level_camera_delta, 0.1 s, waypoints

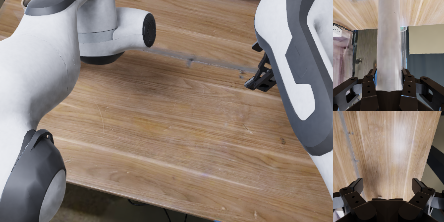R 177 677 405, -34 94 8, -25 0 -97, 85. L -309 785 596, -84 40 37, -39 1 -92, 38. Camera 1042, 0 91 41, 100 0 0

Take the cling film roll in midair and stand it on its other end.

R500500500500499499499 L500511499500500500462
